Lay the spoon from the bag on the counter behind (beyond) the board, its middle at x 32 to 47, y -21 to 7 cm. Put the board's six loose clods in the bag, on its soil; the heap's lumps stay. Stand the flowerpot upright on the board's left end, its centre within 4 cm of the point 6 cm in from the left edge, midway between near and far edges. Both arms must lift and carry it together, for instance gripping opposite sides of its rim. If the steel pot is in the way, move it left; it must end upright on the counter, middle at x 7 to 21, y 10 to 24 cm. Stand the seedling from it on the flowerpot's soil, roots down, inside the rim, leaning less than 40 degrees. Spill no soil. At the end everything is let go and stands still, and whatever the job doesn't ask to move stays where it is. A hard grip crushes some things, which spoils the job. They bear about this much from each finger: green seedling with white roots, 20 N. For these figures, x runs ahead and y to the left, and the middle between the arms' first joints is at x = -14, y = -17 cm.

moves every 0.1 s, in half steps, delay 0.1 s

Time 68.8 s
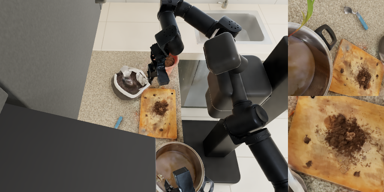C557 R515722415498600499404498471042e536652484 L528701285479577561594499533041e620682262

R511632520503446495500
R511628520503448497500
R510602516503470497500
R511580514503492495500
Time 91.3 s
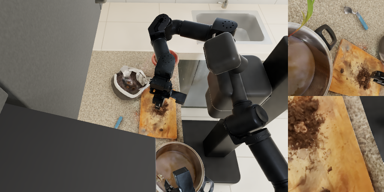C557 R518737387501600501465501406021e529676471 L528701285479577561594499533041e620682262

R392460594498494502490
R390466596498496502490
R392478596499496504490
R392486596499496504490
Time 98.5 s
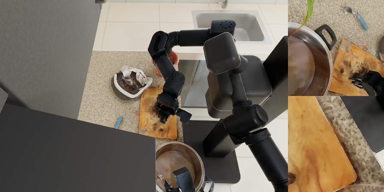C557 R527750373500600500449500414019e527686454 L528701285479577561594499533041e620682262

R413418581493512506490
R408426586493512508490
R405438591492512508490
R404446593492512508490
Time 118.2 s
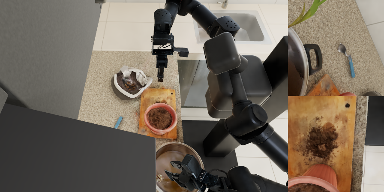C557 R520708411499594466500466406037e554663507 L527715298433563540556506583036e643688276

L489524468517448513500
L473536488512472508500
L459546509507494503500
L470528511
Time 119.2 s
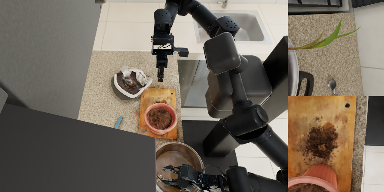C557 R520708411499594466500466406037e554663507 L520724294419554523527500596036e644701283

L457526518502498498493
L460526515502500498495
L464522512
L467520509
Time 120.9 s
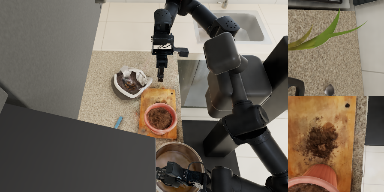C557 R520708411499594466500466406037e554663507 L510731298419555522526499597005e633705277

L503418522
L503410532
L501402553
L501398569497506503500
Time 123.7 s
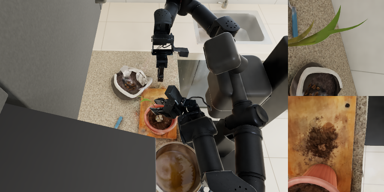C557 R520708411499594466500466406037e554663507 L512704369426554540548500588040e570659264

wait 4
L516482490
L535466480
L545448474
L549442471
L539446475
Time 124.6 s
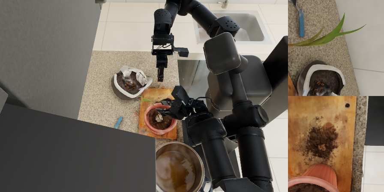C557 R520708411499594466500466406037e554663507 L520699365428556540548498588040e579661261

L532452479
L515470486
L501484496
L498496498
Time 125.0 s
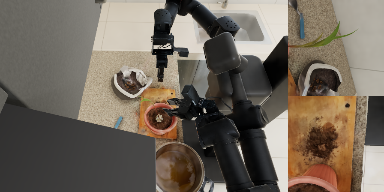C557 R520708411499594466500466406037e554663507 L526692361426554540548499588040e588665258

hold
hold
hold
hold
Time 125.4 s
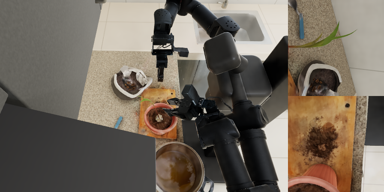C557 R520708411499594466500466406037e554663507 L526692361426554540548499588040e588665258

hold
hold
hold
hold
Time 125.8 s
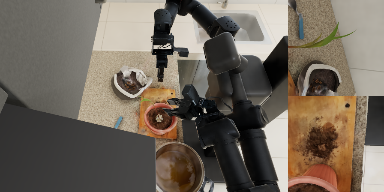C557 R520708411499594466500466406037e554663507 L525692361426554540548500588040e588665258

hold
hold
hold
hold
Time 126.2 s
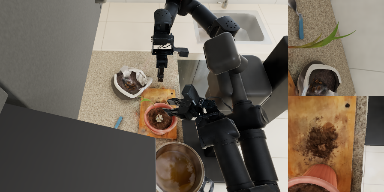C557 R520708411499594466500466406037e554663507 L525692361426554540548500588040e588665258

done
